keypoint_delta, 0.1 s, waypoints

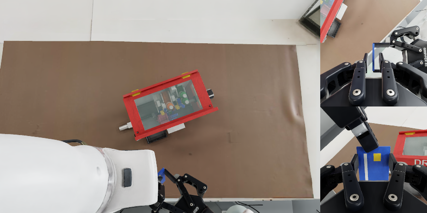R 5 450 -119, -69 43 58, 72 35 60, 54. L -7 424 -102, 41 89 -19, 69 -44 -58, 24. Camera 890, 2 99 14, 100 -2 0

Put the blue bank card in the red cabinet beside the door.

R501500500528514523470486474 L503512495501502506507498501
